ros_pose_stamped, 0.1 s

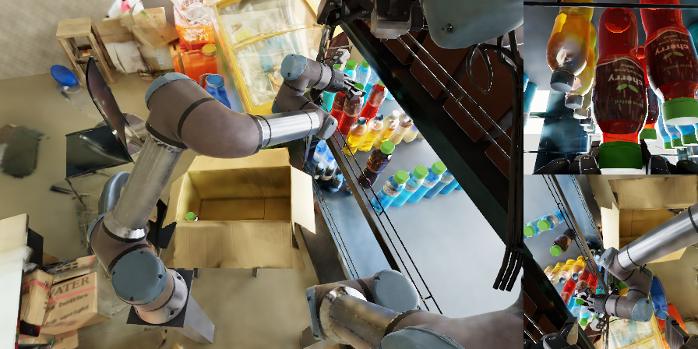R 334 -126 654, 50 -3 -86, 1 100 -2, 87. L 672 -291 275, 31 -84 -45, 94 34 2, 41. Camera -173 18 932, 57 1 -82, 6 -100 3
right_pose: {position: {x: 0.3341, y: -0.1264, z: 0.6545}, orientation: {x: 0.005, y: 0.965, z: -0.012, w: 0.261}}
right_gripper: {position: 0.0873}
left_pose: {position: {x: 0.6717, y: -0.2906, z: 0.2753}, orientation: {x: 0.494, y: 0.694, z: -0.294, w: 0.434}}
left_gripper: {position: 0.0409}

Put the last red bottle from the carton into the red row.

right_pose: {position: {x: 0.3342, y: -0.1264, z: 0.6544}, orientation: {x: 0.005, y: 0.965, z: -0.012, w: 0.261}}
right_gripper: {position: 0.0874}
left_pose: {position: {x: 0.6742, y: -0.2974, z: 0.2540}, orientation: {x: 0.496, y: 0.696, z: -0.290, w: 0.430}}
left_gripper: {position: 0.0009}
